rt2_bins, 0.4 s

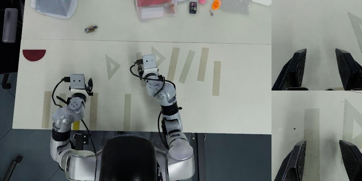R 357 -66 31, 68 12 -73, 15 -99 -2, 46. L 292 188 60, 75 -2 -66, -3 -100 -1, 41. Camera 135 -2 857, 14 -2 -99, -2 -100 2

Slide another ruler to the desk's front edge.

0 133 134 126 127 128 125 119 126 134 128 127 127 127 128
